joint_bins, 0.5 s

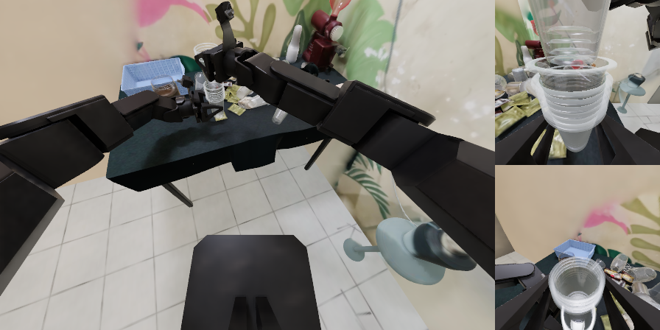R joints -63 11 69 -80 -60 -12 14, 693 134 254, 64 77 -9, 77 -64 -2, 68. L joints 60 -31 -73 43 43 -56 30, 692 130 99, 31 -95 -7, -95 -31 0, 53. Torso joints 133. Base. Camera 219 26 454, 51 -1 -86, 0 -100 1

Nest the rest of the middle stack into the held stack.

139 128 133 138 133 134 114 158 128 128 128 128 128 128 128 119 128 128 128 128
